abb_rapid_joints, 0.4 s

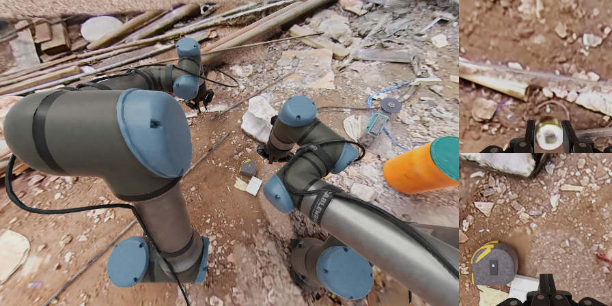R joints -45 -78 -133 -59 91 58, 337 -129 124, 0 -1 -100, -24 -97 1, 0. L joints -88 -117 -98 -57 90 -28, 615 173 64, 0 0 -100, 50 -87 0, 28. Camera 80 9 776, 40 3 -92, 4 -100 -2
T_ROB_R: MoveAbsJ [-45.4,-77.9,-133.1,-59.0,91.5,58.1], vmax, fine, tool0;
T_ROB_R: g_MoveTo 0.2;
T_ROB_L: MoveAbsJ [-87.6,-117.0,-97.5,-57.2,90.1,-27.7], vmax, fine, tool0;
T_ROB_L: g_MoveTo 28.3;

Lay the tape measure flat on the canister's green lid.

T_ROB_R: MoveAbsJ [-39.2,-85.0,-131.5,-53.5,91.5,64.4], vmax, fine, tool0;
T_ROB_R: g_MoveTo 54.0;
T_ROB_L: MoveAbsJ [-87.6,-117.0,-97.5,-57.2,90.1,-27.6], vmax, fine, tool0;
T_ROB_L: g_MoveTo 0.3;
